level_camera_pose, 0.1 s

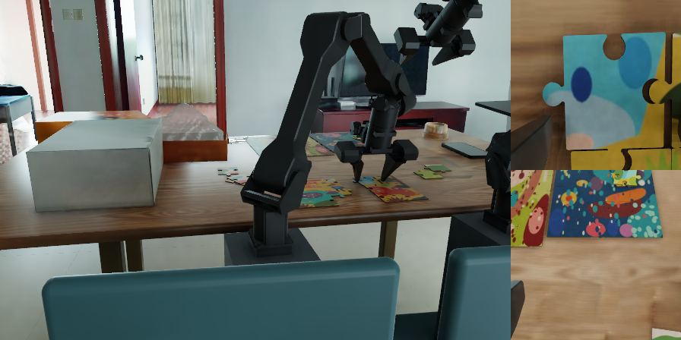R 403 47 1088, -17 66 74, 98 2 20, 85. L 278 315 986, -5 97 25, 99 1 16, 62. Camera 333, 0 29 96, 100 0 0
R601512522483566574598502520085 L570579497495597525599501516062

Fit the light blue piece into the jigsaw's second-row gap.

L569578497495597525599501516062
